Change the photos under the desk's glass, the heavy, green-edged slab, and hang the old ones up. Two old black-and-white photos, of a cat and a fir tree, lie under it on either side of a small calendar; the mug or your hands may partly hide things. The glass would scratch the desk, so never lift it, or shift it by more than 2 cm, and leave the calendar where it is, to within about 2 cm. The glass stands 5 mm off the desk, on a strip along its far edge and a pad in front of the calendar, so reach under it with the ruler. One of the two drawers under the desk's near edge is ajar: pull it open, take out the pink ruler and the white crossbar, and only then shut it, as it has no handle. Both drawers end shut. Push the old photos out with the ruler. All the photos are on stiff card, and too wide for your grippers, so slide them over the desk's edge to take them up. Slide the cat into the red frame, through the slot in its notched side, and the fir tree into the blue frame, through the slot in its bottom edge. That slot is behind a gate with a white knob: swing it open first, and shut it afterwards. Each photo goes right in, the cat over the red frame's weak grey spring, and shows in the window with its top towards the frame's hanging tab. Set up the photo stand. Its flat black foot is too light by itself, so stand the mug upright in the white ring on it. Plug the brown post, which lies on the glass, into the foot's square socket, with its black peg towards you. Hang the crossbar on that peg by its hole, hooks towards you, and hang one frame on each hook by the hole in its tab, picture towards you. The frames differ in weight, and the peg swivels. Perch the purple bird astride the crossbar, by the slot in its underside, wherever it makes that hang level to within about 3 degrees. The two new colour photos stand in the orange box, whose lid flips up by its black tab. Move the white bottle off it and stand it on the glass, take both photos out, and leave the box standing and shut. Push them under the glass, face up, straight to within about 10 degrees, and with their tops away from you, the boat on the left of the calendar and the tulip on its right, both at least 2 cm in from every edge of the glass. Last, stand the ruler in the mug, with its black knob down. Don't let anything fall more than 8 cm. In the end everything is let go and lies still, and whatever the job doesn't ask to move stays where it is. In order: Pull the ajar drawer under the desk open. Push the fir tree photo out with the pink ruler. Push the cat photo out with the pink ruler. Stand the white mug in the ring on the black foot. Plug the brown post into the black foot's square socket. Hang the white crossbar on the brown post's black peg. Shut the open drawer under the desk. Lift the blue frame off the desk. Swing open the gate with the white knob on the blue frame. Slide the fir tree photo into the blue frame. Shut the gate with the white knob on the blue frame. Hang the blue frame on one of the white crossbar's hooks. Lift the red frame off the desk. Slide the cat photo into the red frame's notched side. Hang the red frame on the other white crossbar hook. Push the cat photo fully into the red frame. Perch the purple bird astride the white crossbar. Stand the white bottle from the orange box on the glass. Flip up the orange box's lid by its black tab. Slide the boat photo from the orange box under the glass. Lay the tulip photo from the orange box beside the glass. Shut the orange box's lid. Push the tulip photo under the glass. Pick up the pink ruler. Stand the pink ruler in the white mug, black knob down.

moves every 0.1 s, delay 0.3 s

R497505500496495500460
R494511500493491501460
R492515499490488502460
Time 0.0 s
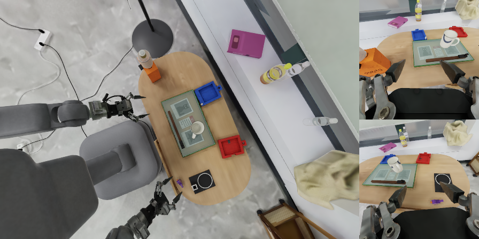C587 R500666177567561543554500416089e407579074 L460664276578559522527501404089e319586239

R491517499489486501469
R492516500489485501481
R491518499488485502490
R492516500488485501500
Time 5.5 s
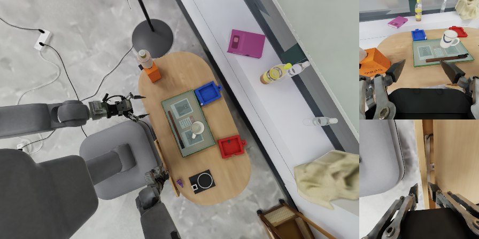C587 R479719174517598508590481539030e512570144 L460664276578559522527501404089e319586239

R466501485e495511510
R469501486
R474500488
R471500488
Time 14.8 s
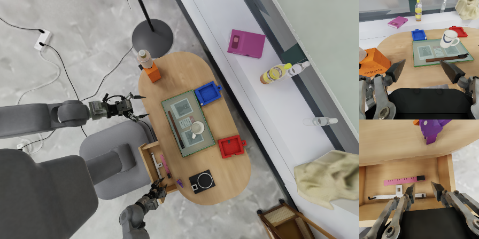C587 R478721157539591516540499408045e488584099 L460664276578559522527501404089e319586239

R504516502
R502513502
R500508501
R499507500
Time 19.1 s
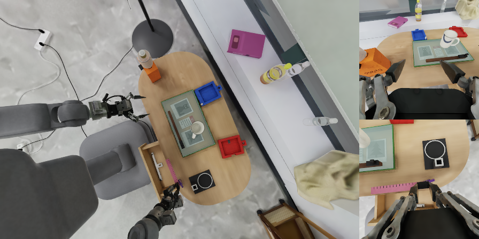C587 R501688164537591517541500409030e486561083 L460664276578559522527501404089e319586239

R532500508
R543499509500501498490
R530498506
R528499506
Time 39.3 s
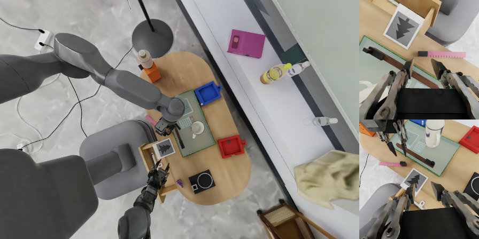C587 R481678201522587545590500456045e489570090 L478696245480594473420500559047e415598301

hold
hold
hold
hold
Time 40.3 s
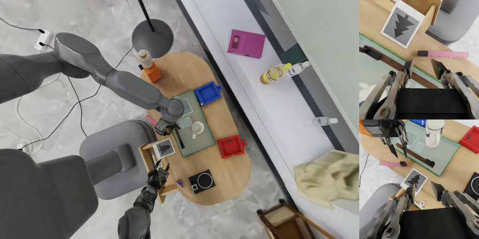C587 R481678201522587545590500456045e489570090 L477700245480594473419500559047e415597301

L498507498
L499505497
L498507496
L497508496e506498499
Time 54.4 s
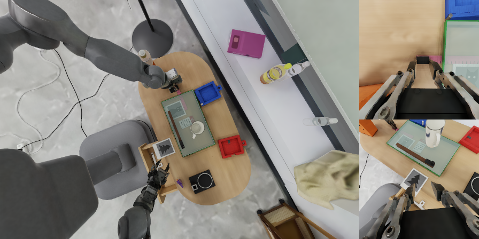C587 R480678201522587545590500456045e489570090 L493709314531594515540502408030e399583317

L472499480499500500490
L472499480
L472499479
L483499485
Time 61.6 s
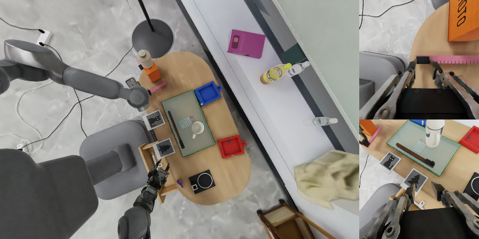C587 R480678201522587545590500456045e489570090 L443703300482594528584501554030e373603298

L496509500
L496509502
L497508502
L497505501e497507489
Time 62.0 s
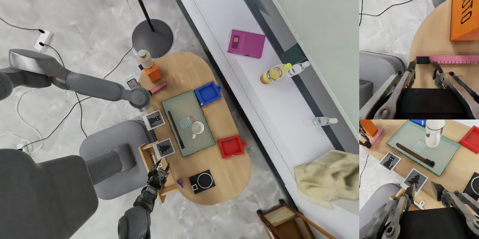C587 R480678201522587545590500456045e489570090 L443706300482594528584500554030e372606293

L498502502e497506490
L497501500
L497500502
L497501502
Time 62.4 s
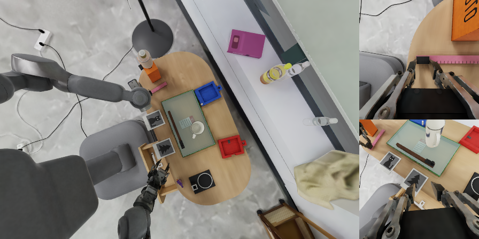C587 R480678201522587545590500456045e489570090 L443708300482594528584500554030e372607291

L498501502
L498501502
L498500502
L498500501
L498500501
L498500502
L498500501
L498500501
L498500501
L498501501
L498500501
L499500501
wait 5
R509499512499505500488 L499500501500499500517
R518498525497509501488 L499500501500499500517
R517496528499507500491 L499501500500500500515
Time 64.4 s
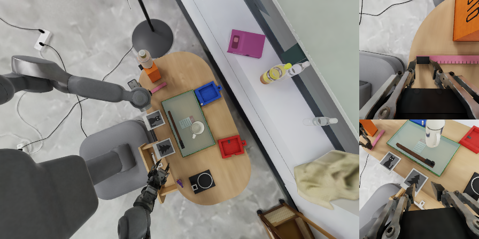C587 R480678201522587545590500456045e489571091 L442708300481594528584501554030e371608290

R520495529500507500500 L500494498501504500506e495504491
R521498527498509501500 L502487496501507500500e497495506
R525495534498509500500 L504485491500508499500
R517496524499506500500 L504488499502507500500
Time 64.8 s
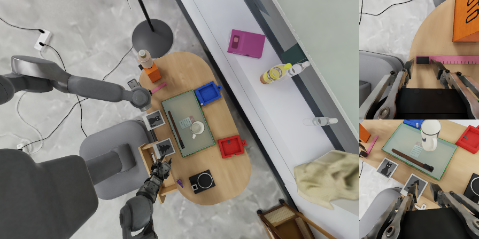C587 R485678208525589539585500447034e492576098 L442708301481594529584500554045e371608290

R518496524499507500500 L504488496501507500500e508485523
R521498526498509500500 L505485497502509499500
R525495535499509500500 L505483495502509499500
R517497523499507500500 L503488495501506500500e509485519
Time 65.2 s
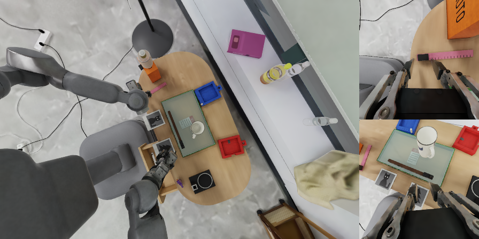C587 R492677218528590533578499437034e495583109 L443703299484593532589500546046e371604295

R518496523499507500500 L503494500501503500500
R519498526498509501500e509505536
R525495533498510500500e510503543
R519496523498506499500
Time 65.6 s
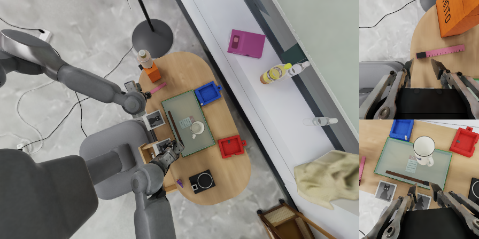C587 R499676228530591527570498429034e497588121 L444698298487593535593498538046e374598303

R518497522499507500500
R519498524498509501500
R522496528498509500500
R518496523499507500500e507494532
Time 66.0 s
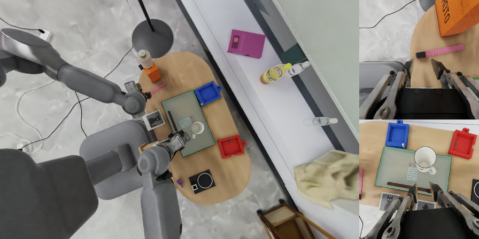C587 R506675238532592521562496421034e499589134 L444698298488593535593498537046e375598304

R514498518499506501500e508491526
R514498514498505500500
R511498512499504499500
R508498510499503500500
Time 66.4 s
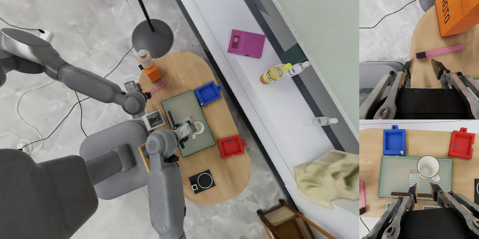C587 R512675247532593515553496415034e500590146 L444698298487593535593498537046e375598304

R507499507e506491513
R507498507500502500500e507489512
R508498506500502499500
R505499507499502500500
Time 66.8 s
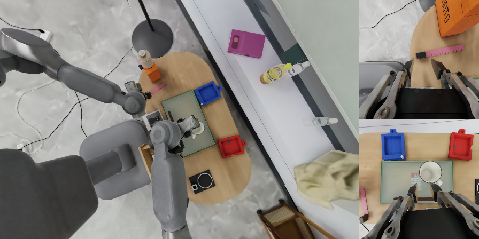C587 R515674251532594512548494413034e501588153 L444698298487593535593498537046e375598304

R504500507499502500500
R504499504e504492508
R503499501e505492503
R503499500
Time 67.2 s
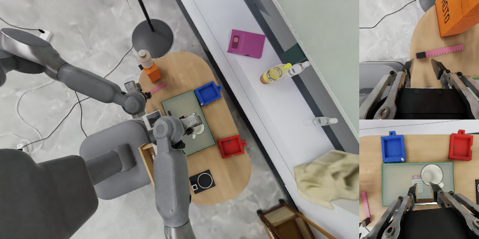C587 R517674254533594510546494411034e502586157 L444698298487593535593498537046e375598304

hold
hold
hold
R504510502
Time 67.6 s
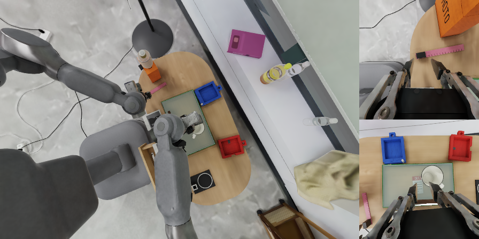C587 R517674254533594510545493411034e503584159 L444698298487593535593498537046e375598304

R507520503
R505516499
R503515499
R504516502
R504517500
R502511499
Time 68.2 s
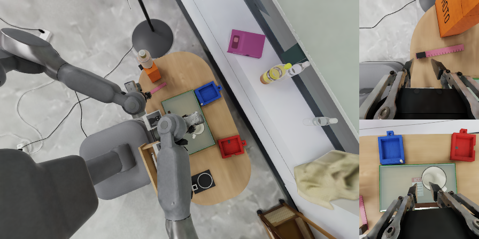C587 R520679255533594510545493411034e502585160 L444698298487593535593498537046e375598304

R502509500
R501509501e500498505
R501509500e500498504
R503507501
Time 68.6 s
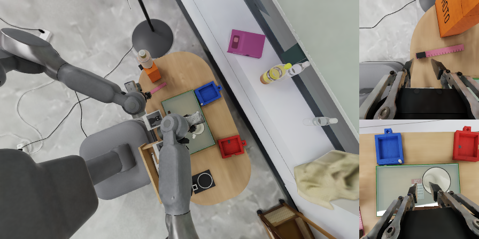C587 R522684256533594510545493411034e501586161 L444698298487593535593498537046e375598304

R504506501
R502507500
R501507500
R499505500
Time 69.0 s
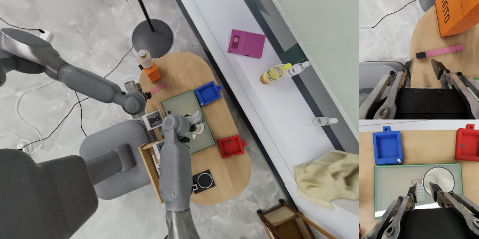C587 R522687256533594510545493411034e501586163 L444698298487593535593498537046e375598304

R499502500
hold
hold
R499501500500500500466
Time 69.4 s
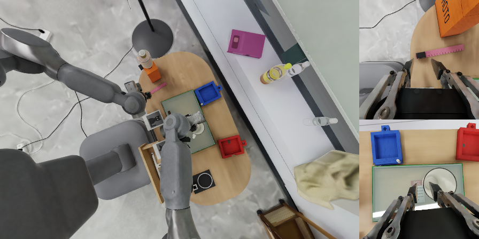C587 R523689257533594510545493411034e501586163 L444698298487593535593498537046e375598304

R499501500500500500466
R500500500500500500476
R500500500500501500495
R500500500500501500495
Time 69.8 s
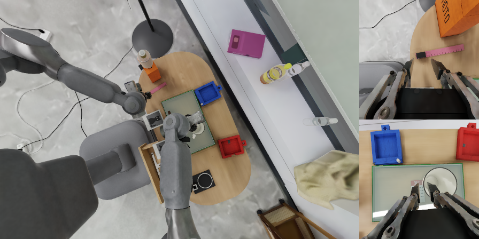C587 R523689257533594510545493411015e501587164 L444698298487593535593498537046e375598304

R500500500500500500495
hold
hold
R500483497
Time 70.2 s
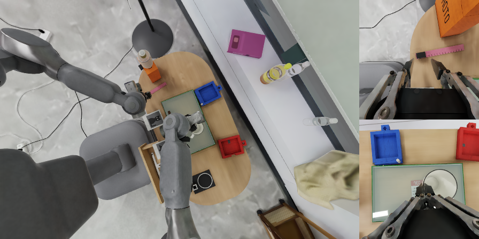C587 R523689257534594510545493411005e501586163 L444698298487593535593498537046e375598304

R501466495
R508469485
R512482475502499499495
R512494463500499500495
R508496476
R508496479500499500495
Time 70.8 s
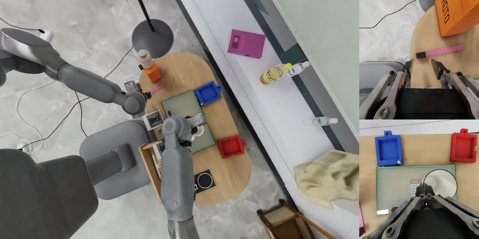C587 R523681252533594510545494411005e504583158 L444698298487593535593498537046e375598304

R508496474501498500495
R513497463500498499495
R509498474
R508497477
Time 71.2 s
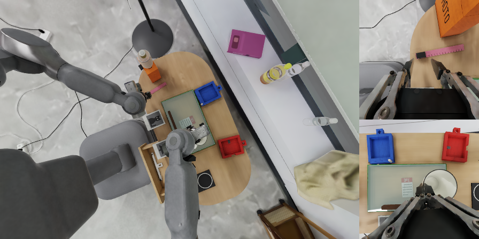C587 R526680241532594511547494412005e506581146 L444698298487593535593498537046e375598304

R508497473501498499495
R513498463
R509498474e497496476
R508497476500499500495e496496477
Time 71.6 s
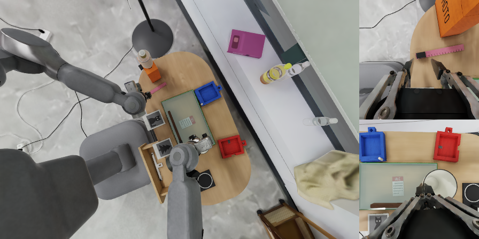C587 R529680230532594512549494413005e507579135 L444698298487593535593498537046e375598304

R507498472
R512499463500499499495
R508498475
R506498476
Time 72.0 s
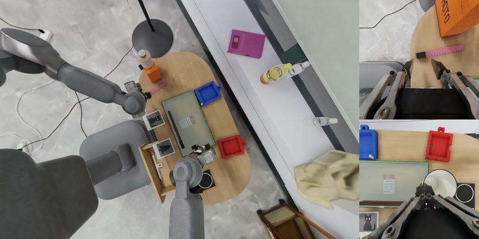C587 R533680218532594512551494414005e506576124 L444698298487593535593498537046e375598304

R508498472500499500495
R512499462499499500495
R509498474
R509497476500499499495
